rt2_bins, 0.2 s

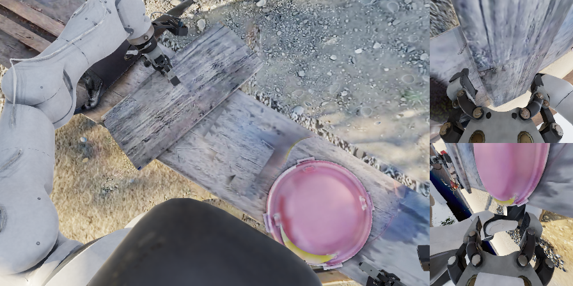R 266 -365 126, 9 73 -68, -10 -67 -74, 85. L 448 357 53, -12 -45 -88, -24 -85 47, 119. Camera 190 25 1026, 16 10 -98, 54 -84 0

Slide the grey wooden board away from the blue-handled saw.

0 118 169 123 138 130 137 75 127 123 121 128 128 128 0
